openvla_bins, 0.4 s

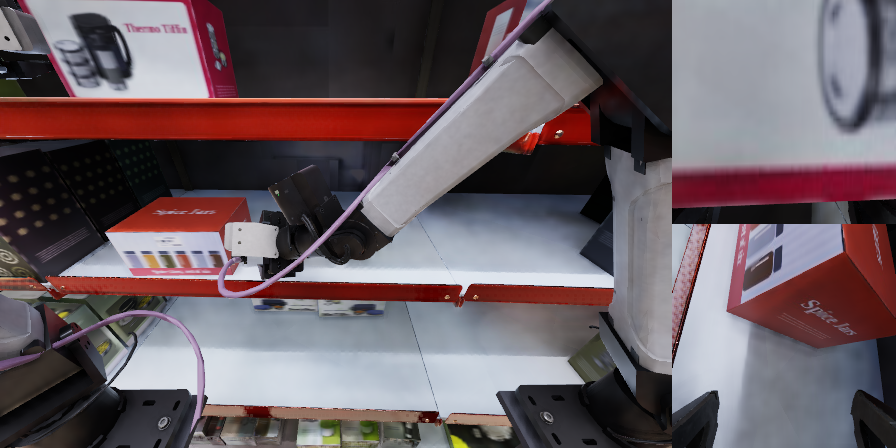R -146 46 439, -72 15 67, -4 -98 17, 68. L -456 -293 346, 32 -45 83, -2 88 48, 64. Camera 691, 1 -85 -53

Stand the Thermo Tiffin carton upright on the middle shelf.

138 116 94 139 123 129 185 140 131 139 123 141 132 184
